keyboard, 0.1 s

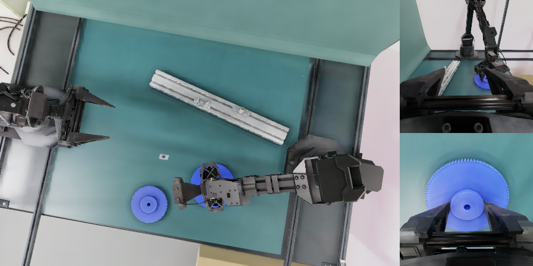R 35 1086 -63, 1 100 -1, -16 1 99, 60. L -245 807 116, 99 3 -16, -16 -1 -99, 73. Camera 1115, 0 99 11, 100 0 0

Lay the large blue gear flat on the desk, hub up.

R> x35
